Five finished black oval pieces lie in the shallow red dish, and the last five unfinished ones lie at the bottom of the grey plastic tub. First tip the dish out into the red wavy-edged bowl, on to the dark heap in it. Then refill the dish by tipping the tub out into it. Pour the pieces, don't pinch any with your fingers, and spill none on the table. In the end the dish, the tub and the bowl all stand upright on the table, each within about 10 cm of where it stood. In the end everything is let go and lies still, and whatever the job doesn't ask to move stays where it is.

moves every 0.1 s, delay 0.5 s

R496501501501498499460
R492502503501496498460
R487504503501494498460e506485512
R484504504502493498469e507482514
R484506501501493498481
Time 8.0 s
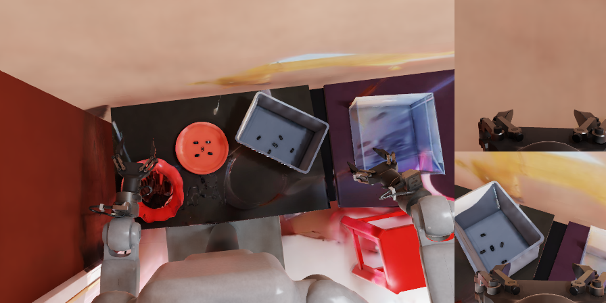C585 R599777270474583550588499548090e623686145 L430774282504526596600501496090e426754121

R486506502501494498491
R486505503501494498500
R484505502502493498500e505490512
R484505502502493498500e505489513
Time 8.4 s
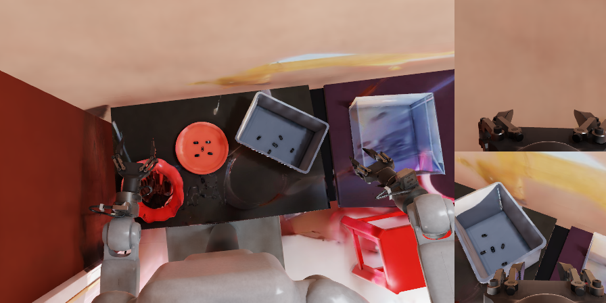C585 R596777272473582551585496552044e625684147 L430774282504526596600501496090e426754121

R485507499501494497500
R484506501501494498500
R486505501501495499500
R487505501501494498500
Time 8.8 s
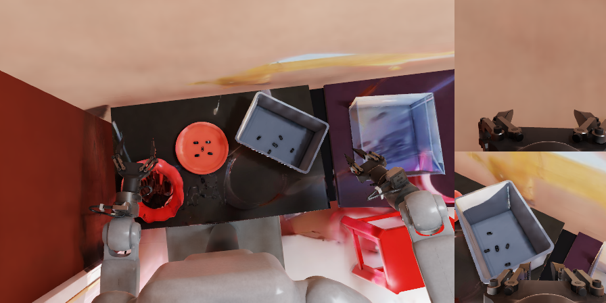C585 R591779273471582550580492559031e626682151 L430774282504526596600501496090e426754121

R485505500502494498500
R483505500502494498500
R484507499501494498500e504496512
R483506500501493499500e504496513
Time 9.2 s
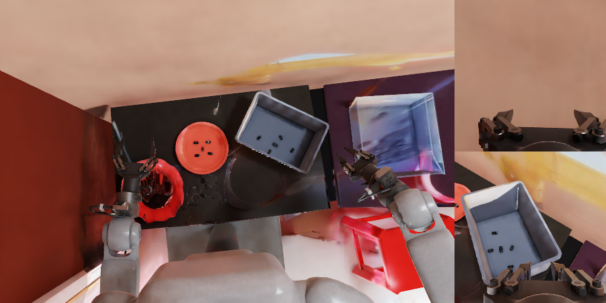C585 R586781273469581549575489565031e628679155 L430774282504526596600501496090e426754121

R485506500501494499500
R486505500502495498500
R485506499502494498500
R483507498501493498500
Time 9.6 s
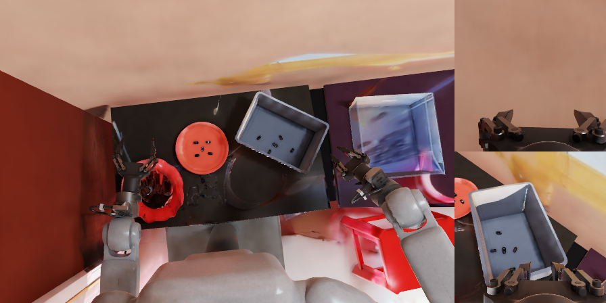C585 R581783274468581549569485570031e629679158 L430774282504526596600501496090e426754121

R484507498501494498500
R483506498502494499500
R484506498502494499500
R485507498501494498500
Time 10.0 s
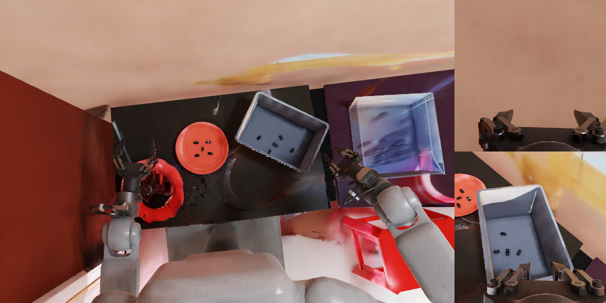C585 R575785274467581549563481575031e630679162 L430774282504526596600501496090e426754121

R484507498501494498500
R483507497501494498500
R483507497501494498500
R484507497501494499500
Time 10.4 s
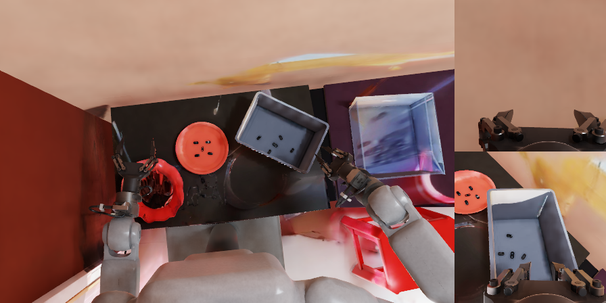C585 R570787274465580548556477580031e632679166 L430774282504526596600501496090e426754121

R485508497501494499500
R490505498501496499500
R489505498501496499500
R487506497501495498500
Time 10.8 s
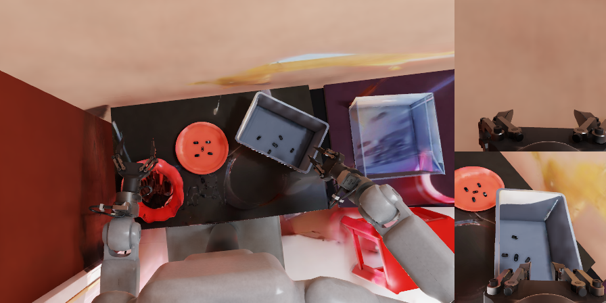C585 R564789273464581547549474583031e633680170 L430774282504526596600501496090e426754121

R484507496501494498500
R484507497502495499500
R484508496502495499500
R484508495501494498500
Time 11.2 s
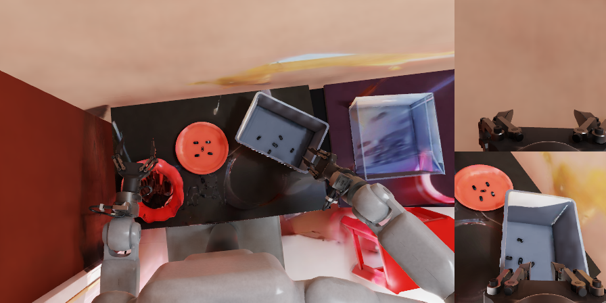C585 R560792273462581546543472586031e634681174 L430774282504526596600501496090e426754121

R488505497500495499500
R488505497501496499500
R488507497501495498500
R485509495501494498500
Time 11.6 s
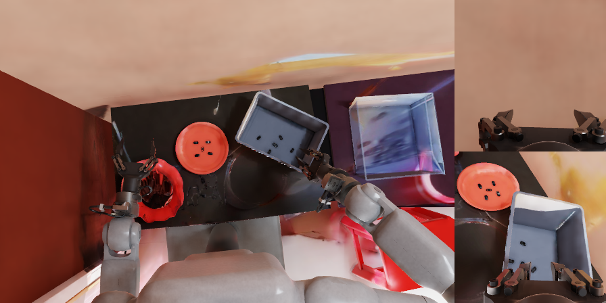C585 R555794272461580545536468587031e634682179 L430774282504526596600501496090e426754121

R484508496501494498500
R485508495501494498500
R484507496501494499500
R489506497501496499500
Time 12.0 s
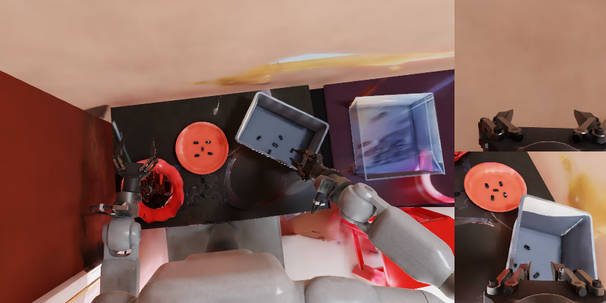C585 R550796271460580544530466589031e635683184 L430774282504526596600501496090e426754121

R490507497501496499500
R489508496501495498500
R487509496501495498500
R486508496501494498500
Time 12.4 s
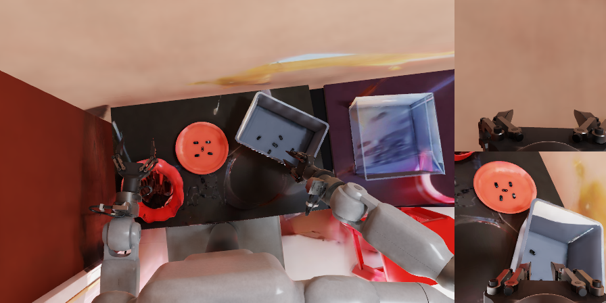C585 R545799270459581543522463590031e635685189 L430774282504526596600501496090e426754121

R486509496501494498500
R486509496502494498500
R490507497501496499500
R491507496500496499500
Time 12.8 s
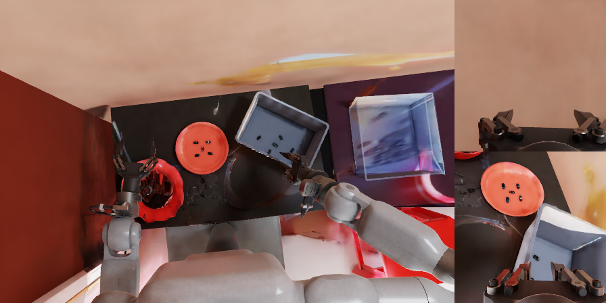C585 R541801269458581542515461591031e635687195 L430774282504526596600501496090e426754121

R490508497501495498500
R487509496502494498500
R486509496502494498500
R487510495501495498500
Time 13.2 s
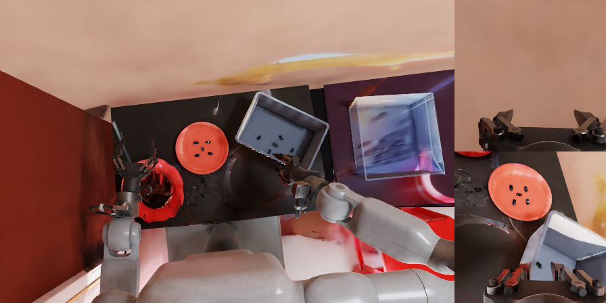C585 R536804268457581540508459591031e634689201 L430774282504526596600501496090e426754121

R486509496501495498500
R491506497501496499500
R491506497501496499500
R490508497501495498500
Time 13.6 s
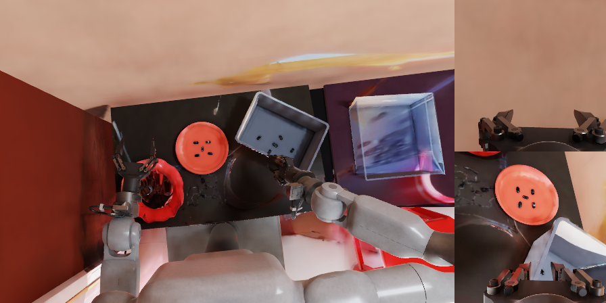C585 R532807267456581539500457590031e633691206 L430774282504526596600501496090e426754121

R487509496501494498500
R487509496501494498500
R487510495502494498500
R488509496502494498500
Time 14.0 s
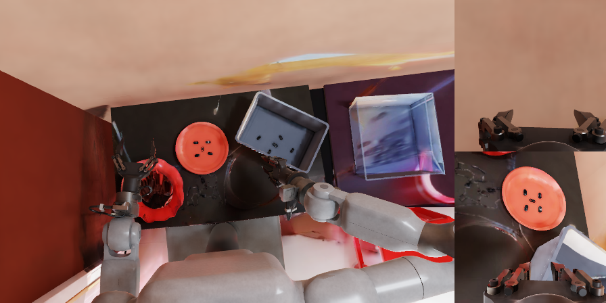C585 R527810266456581538494455589031e631694211 L430774282504526596600501496090e426754121

R488510496501494498500
R488510497501494498500
R488510496501493498500
R488511495502493497500
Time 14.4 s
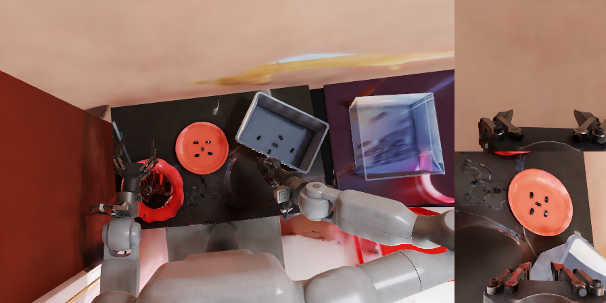C585 R523812265455582537486453587031e629697217 L430774282504526596600501496090e426754121

R487510496502494497500
R488508496501495499500
R489508497501494499500
R490510497501494498500
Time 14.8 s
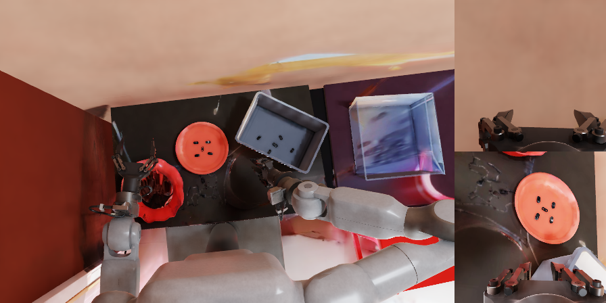C585 R519816264454582535478452585031e627700223 L430774282504526596600501496090e426754121

R488511497502493497500
R488511497502493497500
R487511496502493498500
R492507497501496499500
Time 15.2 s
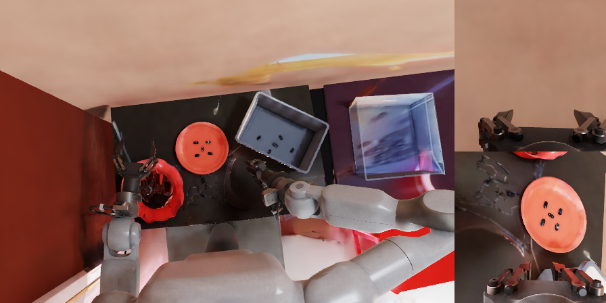C585 R514819263454582533470450581031e623703228 L430774282504526596600501496090e426754121

R493508497501495498500
R492510498502494497500
R489511499502492497500
R489511499502492498500
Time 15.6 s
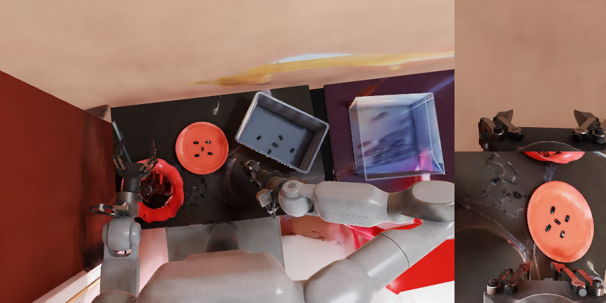C585 R510823262454583531461449577031e620706233 L430774282504526596600501496090e426754121

R490509500502494498500
R492509499502494498500
R492508499502494498500
R493508499501494498500
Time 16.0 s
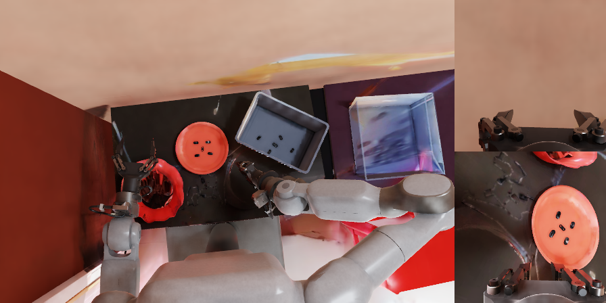C585 R507826261454584530454449572031e616709237 L430774282504526596600501496090e426754121

R493507500501494498500
R494507501502495498500
R494506500501496498500
R495506499501496499500
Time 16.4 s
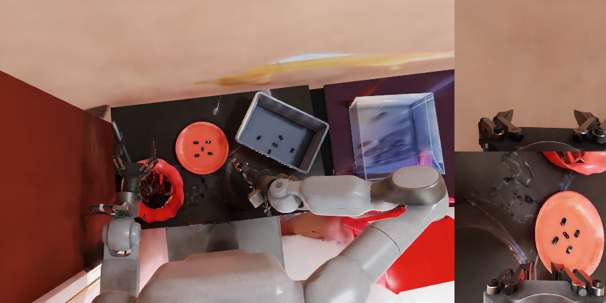C585 R504830261454584528446448566031e612711242 L430774282504526596600501496090e426754121

R497503501501497499500
R498504500501498499500
R497504501501497499500
R497505501501497499500
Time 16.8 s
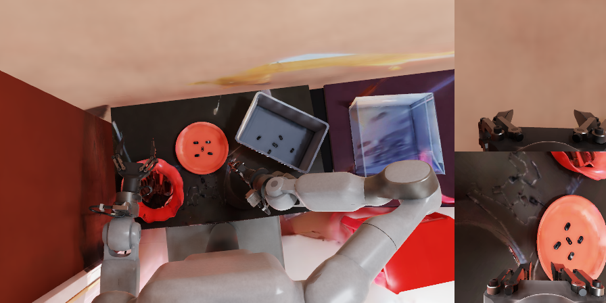C585 R501833261454585526440449562031e609712245 L430774282504526596600501496090e426754121

R497504501501497499500
R497504500501497499500
R498504500501497499500e499504499
R498504500501497499500e499504499
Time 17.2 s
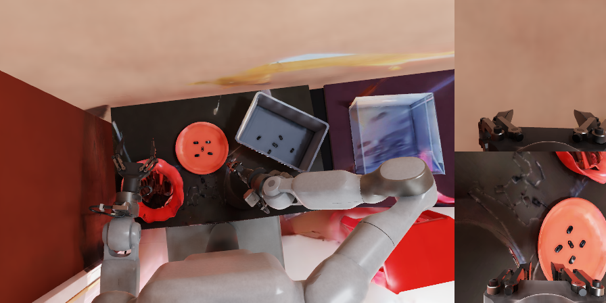C585 R500834261455585526437449559031e607712247 L430774282504526596600501496090e426754121

R497504501500497499500
R497504501500497499500
R497503502501497499500
R498504500501497499500
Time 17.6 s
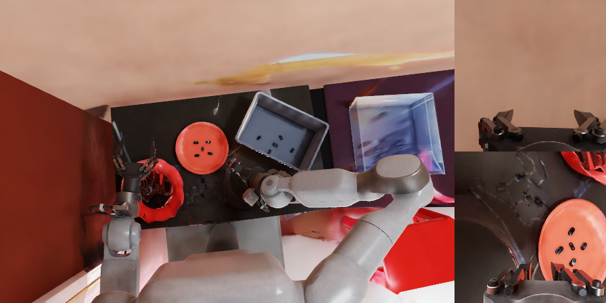C585 R499836262455586525434449555031e605713249 L430774282504526596600501496090e426754121

R497504500501497499500
R498503500
Re502503497
Re503503496
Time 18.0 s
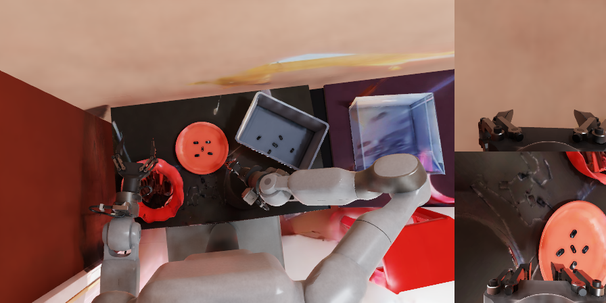C585 R498837262455586524431450552031e604714249 L430774282504526596600501496090e426754121

hold
hold
hold
hold
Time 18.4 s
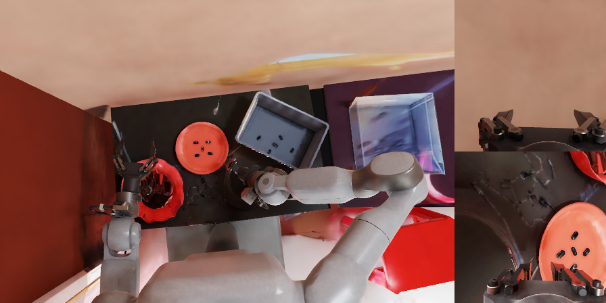C585 R497838262455586524429450550031e603715250 L430774282504526596600501496090e426754121

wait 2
R498505502499499501500
R495510504
R494513506499499501500
R491513503
R493513504499499501500
R491513503498498501500
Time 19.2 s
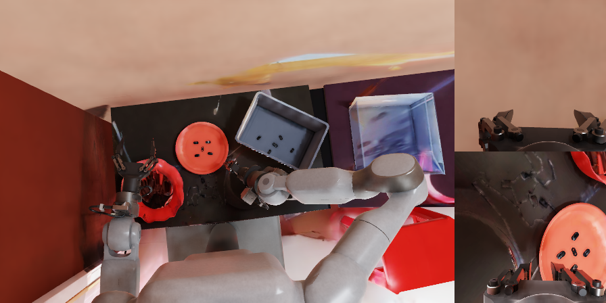C585 R497839262455586523429450550031e603716249 L430774282504526596600501496090e426754121

R492513505498499501500
R492511505
R494508502
R494506501
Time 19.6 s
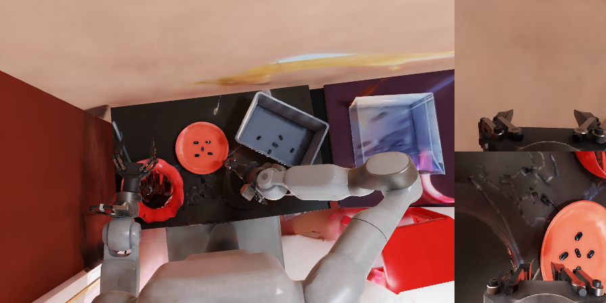C585 R496844264454586521429450549031e601718250 L430774282504526596600501496090e426754121

R495503501500499501469
R497501500500499501469
R498500500500500501480
hold
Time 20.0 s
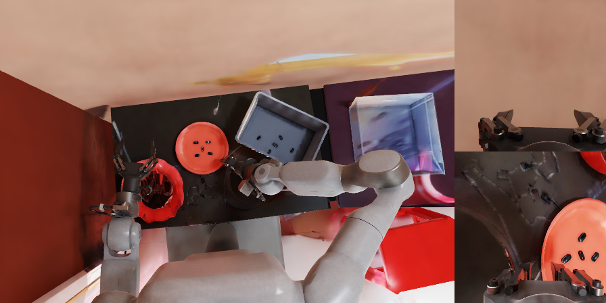C585 R494849266453586519429450550031e598720252 L430774282504526596600501496090e426754121

hold
hold
R500496499
R500491500
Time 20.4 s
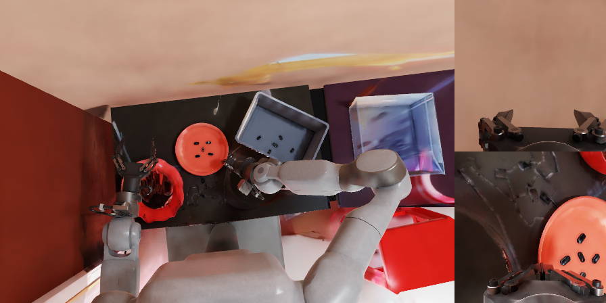C585 R492850266452586519429450549003e597722252 L430774282504526596600501496090e426754121

R497480502500499500498
R496473504
R490465506501498500498
R486461506501497500498
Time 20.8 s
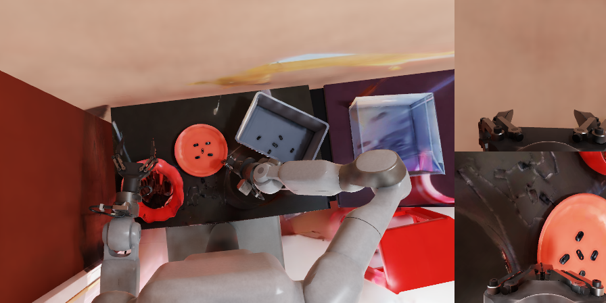C585 R492850266452586519429449549002e597721252 L430774282504526596600501496090e426754121

R478460508501496501498
R475463509501496501498
R482477506501497501498
R490489503
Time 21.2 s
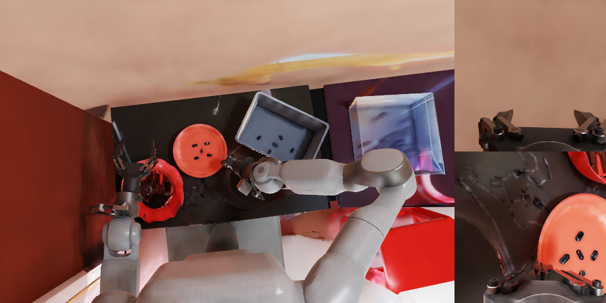C585 R492843266452586517428451549002e598717253 L430774282504526596600501496090e426754121

R498498499
R498498499
R498498499
R498498500
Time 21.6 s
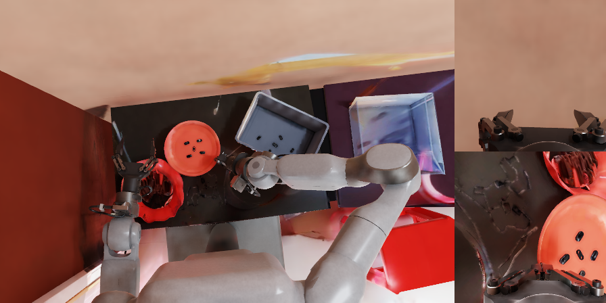C585 R485830268452586515426451546002e598712255 L430774282504526596600501496090e426754121

R498499500
R498499499
R499499499
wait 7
R480494476494498500498e489504506
R443478416482492500498e464514519
R419456361473484500498e442521527
R444465399482486501498e458515518
R468472432489489501498e470510510
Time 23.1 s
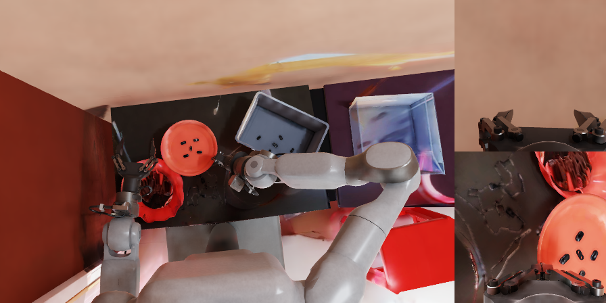C585 R484828268451586515426450545002e596711257 L430774282504526596600501496090e426754121

R489488468494496499498e486505504
R491492483497497501498
hold
hold
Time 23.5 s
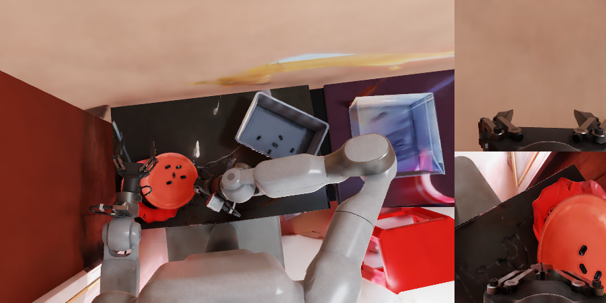C585 R466819235453587488420463547002e585715262 L430774282504526596600501496090e426754121

hold
hold
hold
hold
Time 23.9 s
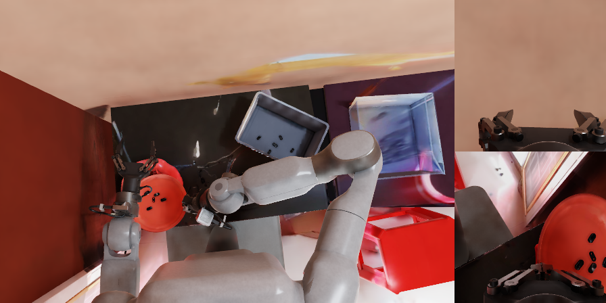C585 R461814222454586479417467544002e579717264 L430774282504526596600501496090e426754121

hold
hold
hold
hold
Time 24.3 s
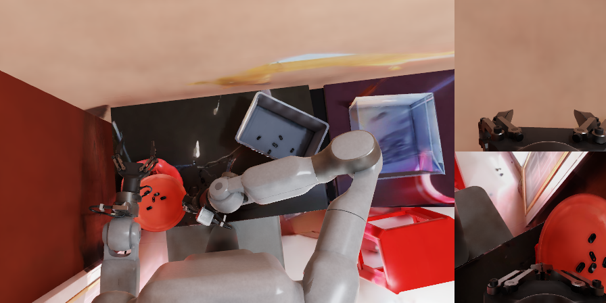C585 R461814223454586478417467544002e579717264 L430774282504526596600501496090e426754121

hold
hold
hold
hold
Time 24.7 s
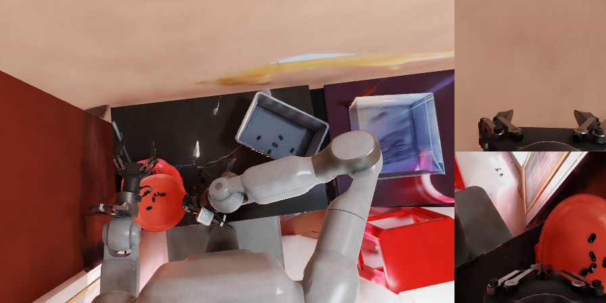C585 R461814223454586478417467544002e579717264 L430774282504526596600501496090e426754121

hold
hold
hold
R498501498498501499498e499504499
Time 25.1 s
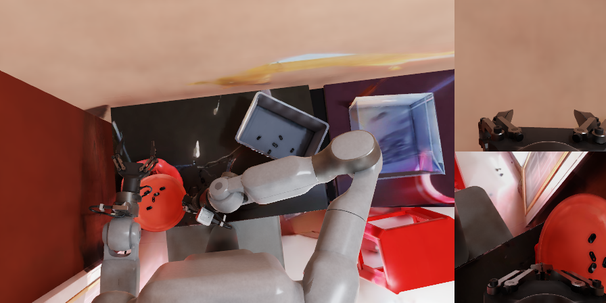C585 R461814223454586478417467544002e579717264 L430774282504526596600501496090e426754121

R493504493491504498498e499515494
R486507486481508498498e500530487
R478507482472512499498e501542478
R472503481466516500498e501551469
R469496484461518503498e501555461
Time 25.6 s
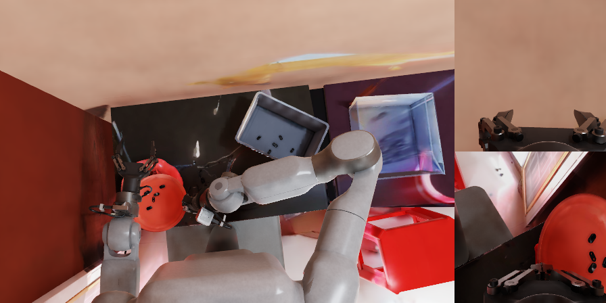C585 R461814222454586478417467544002e579719263 L430774282504526596600501496090e426754121

R469489490458520506498e502554455
R474488502458521507498e502550451
R482488512462521509498e502543450
R490492520468520509498e503534453
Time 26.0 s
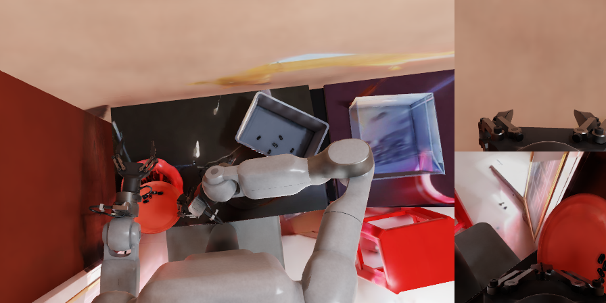C585 R454816216453577458422486561002e578730257 L430774282504526596600501496090e426754121

R498498520476516507498e502525462
R501501514485510504498e501515476
R500501505494505501498e500506490
hold
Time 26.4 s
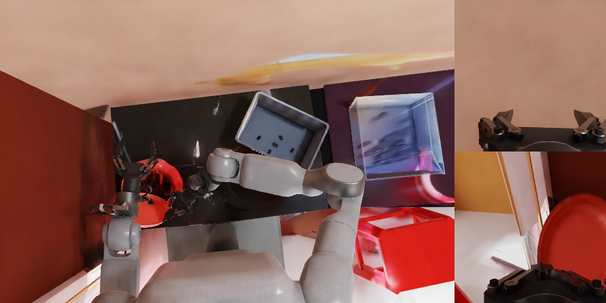C585 R443809213433540437440521577002e579749241 L430774282504526596600501496090e426754121

hold
hold
hold
hold
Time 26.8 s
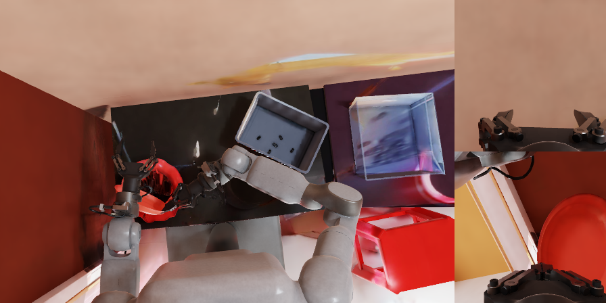C585 R442808220420516443452540578002e580758228 L430774282504526596600501496090e426754121

R501500501501499499498e501497504
R500498503506498497498e504489515
R501496507513498494498e510477528
R505494509518497492498e515464538
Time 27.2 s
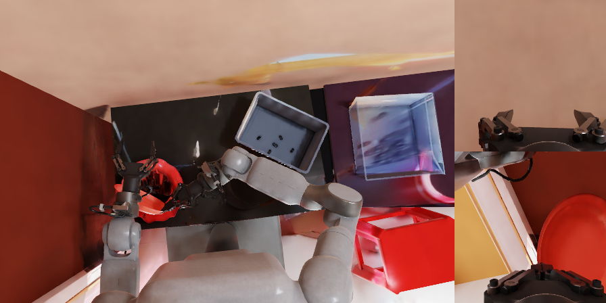C585 R441807220419516444453540579002e580758228 L430774282504526596600501496090e426754121

R514495509522497490498e519453543
R523496510524497488498e522444543
R532496511525498488498e523438538
R537495514524500489498e524436530
R540494514521501490498e523439521
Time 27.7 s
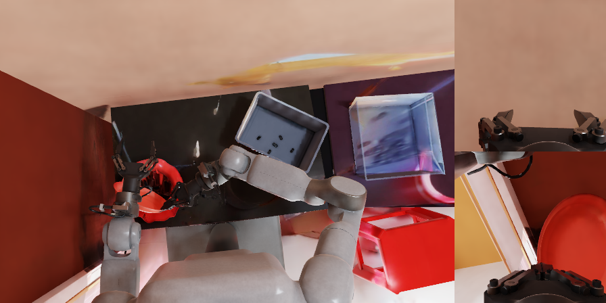C585 R441807221421527445455534582002e583752235 L430774282504526596600501496090e426754121

R537492513518502492498e520447513
R530491511514502495498e516459506
R520493506509501497498e511474502
R509497503504501498498e505488501
